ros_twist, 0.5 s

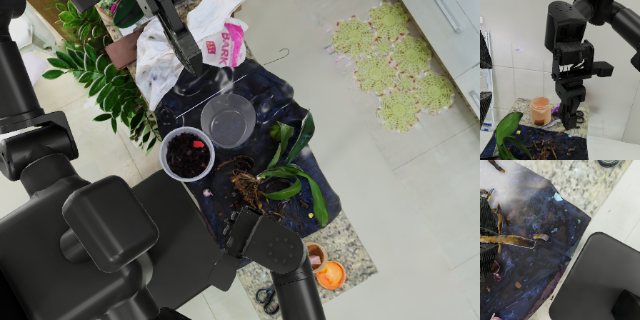R 271 -148 125, -1 0 -100, -49 87 1, 7. L 361 144 460, -4 -86 -50, -8 51 -86, 24. Camera 271 -133 1198, 8 13 -99, 83 -55 0

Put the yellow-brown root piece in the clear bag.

right_twist: {linear: {x: 0.164, y: 0.132, z: 0.009}, angular: {x: -0.02, y: -0.26, z: 0.04}}
right_gripper: {position: 0.002}
left_twist: {linear: {x: 0.000, y: 0.000, z: 0.000}, angular: {x: 0.00, y: 0.00, z: 0.00}}
left_gripper: {position: 0.024}
